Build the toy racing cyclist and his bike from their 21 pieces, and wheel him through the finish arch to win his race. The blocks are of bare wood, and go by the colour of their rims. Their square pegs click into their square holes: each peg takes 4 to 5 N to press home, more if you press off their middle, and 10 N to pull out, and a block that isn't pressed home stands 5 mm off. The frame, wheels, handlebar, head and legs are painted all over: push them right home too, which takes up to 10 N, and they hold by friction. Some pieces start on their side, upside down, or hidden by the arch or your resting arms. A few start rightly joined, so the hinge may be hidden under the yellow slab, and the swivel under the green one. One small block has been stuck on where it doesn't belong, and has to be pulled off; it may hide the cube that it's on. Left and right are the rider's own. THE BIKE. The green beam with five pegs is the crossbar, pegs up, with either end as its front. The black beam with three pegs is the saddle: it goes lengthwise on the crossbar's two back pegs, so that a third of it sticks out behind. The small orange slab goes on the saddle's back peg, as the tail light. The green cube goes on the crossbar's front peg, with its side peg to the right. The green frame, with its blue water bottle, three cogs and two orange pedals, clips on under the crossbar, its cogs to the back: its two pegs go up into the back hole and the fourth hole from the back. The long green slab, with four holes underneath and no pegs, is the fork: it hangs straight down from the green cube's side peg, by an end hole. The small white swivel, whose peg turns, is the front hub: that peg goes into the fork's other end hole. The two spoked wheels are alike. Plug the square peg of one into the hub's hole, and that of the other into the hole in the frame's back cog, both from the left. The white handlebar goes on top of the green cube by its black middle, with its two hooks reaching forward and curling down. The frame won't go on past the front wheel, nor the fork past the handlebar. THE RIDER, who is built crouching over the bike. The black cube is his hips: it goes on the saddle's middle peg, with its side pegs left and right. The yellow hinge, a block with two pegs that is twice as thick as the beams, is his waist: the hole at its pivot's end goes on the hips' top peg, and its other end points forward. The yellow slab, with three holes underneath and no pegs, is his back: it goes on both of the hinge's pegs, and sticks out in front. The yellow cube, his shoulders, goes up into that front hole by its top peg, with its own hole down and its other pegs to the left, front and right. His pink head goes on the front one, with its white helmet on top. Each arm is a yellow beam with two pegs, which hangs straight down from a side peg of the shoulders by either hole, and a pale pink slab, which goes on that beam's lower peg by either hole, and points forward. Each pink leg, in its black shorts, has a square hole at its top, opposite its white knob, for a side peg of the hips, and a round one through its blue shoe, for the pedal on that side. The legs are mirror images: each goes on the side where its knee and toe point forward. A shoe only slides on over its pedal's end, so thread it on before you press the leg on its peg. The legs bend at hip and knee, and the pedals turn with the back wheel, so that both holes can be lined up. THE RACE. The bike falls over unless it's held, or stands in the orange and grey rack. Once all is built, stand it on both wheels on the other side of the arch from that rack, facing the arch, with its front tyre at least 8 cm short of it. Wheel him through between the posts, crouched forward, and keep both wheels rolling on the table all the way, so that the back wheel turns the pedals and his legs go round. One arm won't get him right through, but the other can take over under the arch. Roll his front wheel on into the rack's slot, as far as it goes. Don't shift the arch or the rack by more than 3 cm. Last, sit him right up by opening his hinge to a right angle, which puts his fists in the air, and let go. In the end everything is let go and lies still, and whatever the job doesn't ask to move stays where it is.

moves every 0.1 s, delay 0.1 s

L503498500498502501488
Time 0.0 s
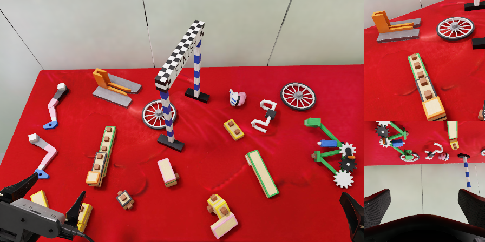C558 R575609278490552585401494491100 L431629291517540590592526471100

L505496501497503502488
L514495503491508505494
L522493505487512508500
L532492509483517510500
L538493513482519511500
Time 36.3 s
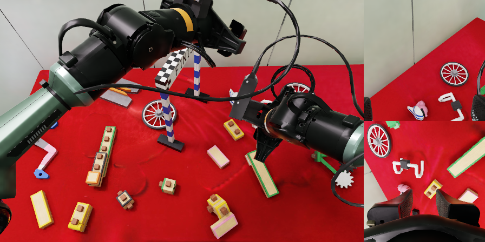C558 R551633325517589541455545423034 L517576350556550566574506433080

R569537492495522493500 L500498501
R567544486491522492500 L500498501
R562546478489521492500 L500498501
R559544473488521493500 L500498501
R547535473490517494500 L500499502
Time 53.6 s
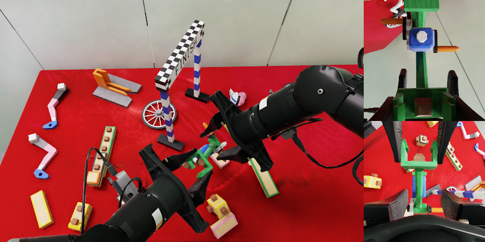C558 R510614306440579507443450565049 L503611295561539569447456572042

R498506501 L498492504504499501490
R498505501 L498492504504499500490
R498506501 L498492504504499500490
R498505501 L498492504504498500490
R498506501 L498492504504498500490
R498505500 L498492504504499500490
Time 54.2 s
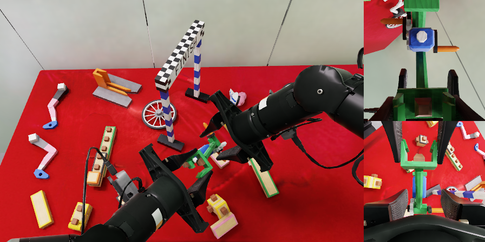C558 R510614306439579507443450566049 L503611295561539569447456572042

R498505501 L498492504504499500490
R498505501 L498492504503499500490
R498505501 L498492504503499500490
R498505501 L498493504504499500490
R498505501 L498493503504499500490
R498504500 L498493503503499500490
R499503500 L498493504503499500490
R499502500 L498493504504499500490
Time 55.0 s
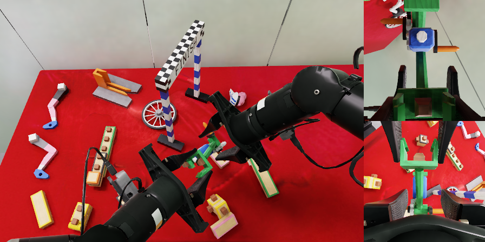C558 R509615306440579507443451566049 L503611295561539569447456572042

L498493504503499500490
L498493504503499500490
L498493504503499500490
L499493503503499500490
L499493503504499500490
L499493503504499500490
L498493504503499500490
L498493504503499500490
L498493504504499500490
L498493503504499500490
L498493503503499500490
L498493504503499500490
L498493504503499500490
R500502500 L499496502502499500490
R499504499 L500500499500500500490
R497509499499500499500 L500500500
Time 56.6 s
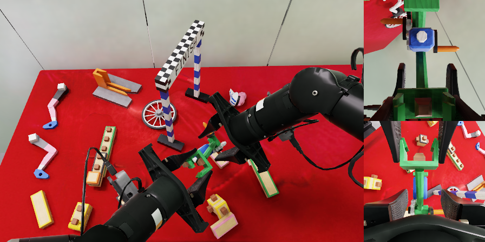C558 R509616306440580507444451567049 L503611295561539569447456572042

R495514499498501499500
R492517499 L499498502
R490518500 L499498502
R489516501 L499497503
R489515502 L498497503
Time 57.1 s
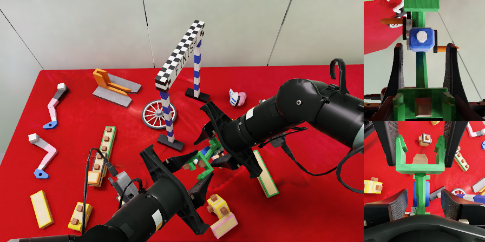C558 R506622305441580506443454568049 L503611295562540568448457573042

R491511502 L498497503
R494508502 L499497502
R497503501 L499498503
L498498503
L498497503
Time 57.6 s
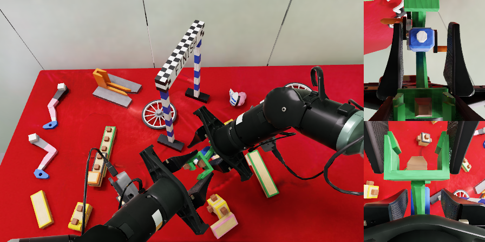C558 R503626306441580506444454569049 L503611295562540568447457573042

L499497503
L499497503
L499497503
L498498503
L499497502
L499497502
L499497503
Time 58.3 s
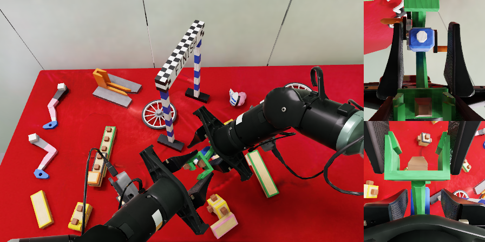C558 R503626306441580506444453568049 L503611295562540568447457573042

L498498503
L498498503
L499498503
L499498502
L499498502
L498498503
L499498503
L499498503
L498498503
L499498502
L499498502
L498497503
L498497503
L499498503
L499498503
R500500500500500500460 L499497502
R500500500500500500460 L499497502
R500500500500500500467 L498497503
R499499501500500500477 L500498501
R499499501500500500477 L500498501
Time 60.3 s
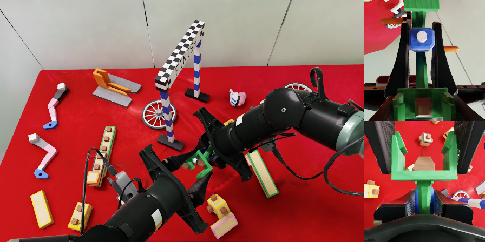C558 R503627305441581506443454568024 L503611295561540569447456573042

R499498501500500500477 L500498501
R499499501 L500498501
R499499501 L500498501
R499499501 L500498501
R499499501
R499498502
R499499501
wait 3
L501499500501500500519
L500499500500500500519
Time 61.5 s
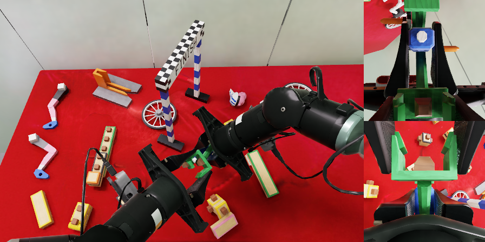C558 R503627305441580506443454568024 L503611295561539569447456572043

L500500500500500500515
hold
hold
hold
L498500496
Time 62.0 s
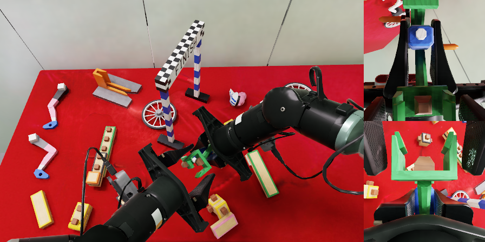C558 R503627305441580506444454568024 L503611295561539569447456572059

L496498494
R503499504502499500490 L489494487
R505498508504500500490 L482492482
R510496516507500500490 L478497485496496499500
R514493523510500499490 L477502490494493499500
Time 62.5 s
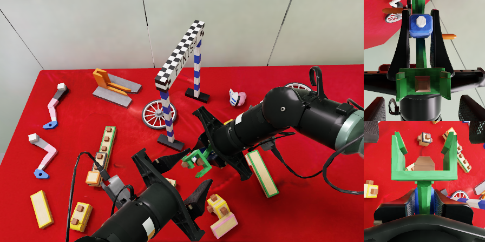C558 R503627306441581506443453568024 L500607291562537569446456572059

R513492522510500499490 L478510502488487495500
R510492519509500500490 L478515512484482492500
R506493512507500501490 L476521521480476487484
R504494508505500501490 L473524526477471484484
R502494506504501501490 L471526527476467482491
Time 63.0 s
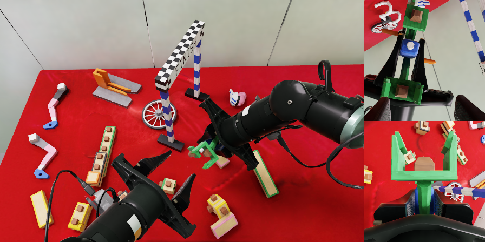C558 R507626311442581511442449563024 L491610295549544575425478562044

R502494505503501501490 L471528526475465482500
R502494505503501501490 L470528524477464481500
R502494505503501501490 L471525523478464480500
R502494505503501501490 L471524520480463479500
R502494505503501501490 L471524518481462478500
